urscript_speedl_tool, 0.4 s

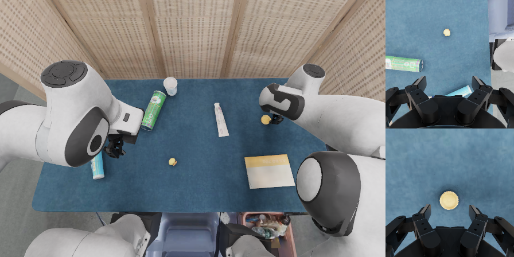R 381 799 371, 0 100 0, -15 0 -99, 71. L -218 568 175, -3 100 -4, -18 -4 -98, 85. Camera 877, 0 94 35, 100 0 0

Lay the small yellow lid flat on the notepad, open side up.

speedl(in_tool([0.000, 0.000, 0.019, 0.00, 0.00, 0.00]), a=5) # right
rq_move(43) # right
speedl(in_tool([0.000, 0.000, 0.000, 0.00, 0.00, 0.00]), a=5) # left
rq_move(0) # left
